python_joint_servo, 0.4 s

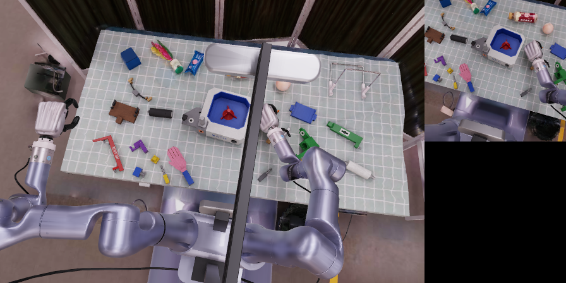R joints 67 -104 -17 -63 -42 62 -54, 496 -155 18, 22 -14 -97, 65 76 4, 30, tips -28 94 112, -47 118 137, -41 79 80, -55 82 68, -71 77 58. L joints 6 -48 -14 -89 92 81 -14, 319 500 284, 50 -41 -76, 85 7 52, 27, tips 9 101 120, 30 119 148, 33 77 94, 46 80 80, 63 78 73. Camera 20 15 1177, 28 4 -96, 14 -99 0
right.servo_j([1.177, -1.816, -0.290, -1.099, -0.741, 1.083, -0.941])
right.gripper.move(0.030)
right.move_thumb(-0.028, 0.094, 0.112)
right.move_index(-0.047, 0.118, 0.137)
right.move_middle(-0.041, 0.079, 0.080)
right.move_ring(-0.055, 0.082, 0.068)
right.move_little(-0.071, 0.077, 0.058)
left.servo_j([0.110, -0.832, -0.251, -1.560, 1.599, 1.410, -0.243])
left.gripper.move(0.027)
left.move_thumb(0.009, 0.101, 0.120)
left.move_index(0.030, 0.119, 0.148)
left.move_middle(0.033, 0.077, 0.094)
left.move_ring(0.046, 0.080, 0.080)
left.move_little(0.063, 0.078, 0.073)

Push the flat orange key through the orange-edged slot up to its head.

right.servo_j([1.176, -1.817, -0.290, -1.100, -0.740, 1.085, -0.945])
right.gripper.move(0.000)
right.move_thumb(-0.026, 0.096, 0.107)
right.move_index(-0.046, 0.109, 0.133)
left.gripper.move(0.032)
